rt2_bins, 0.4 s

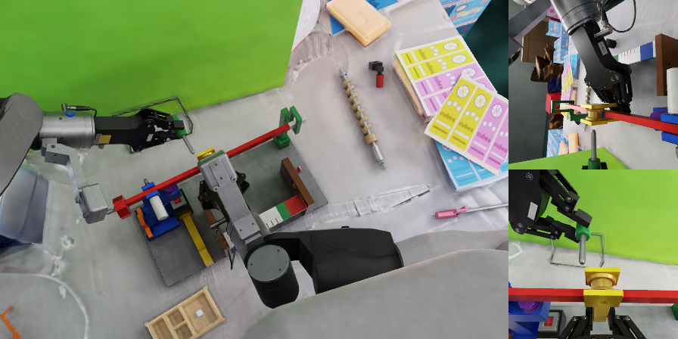R 400 45 143, 85 13 -51, 15 -99 0, 16. L 471 85 208, -7 -88 -46, -10 47 -88, 15. Camera 117 64 928, 32 -11 -94, -32 -95 0

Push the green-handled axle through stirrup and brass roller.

0 128 128 128 128 128 128 255 130 116 126 131 129 121 255
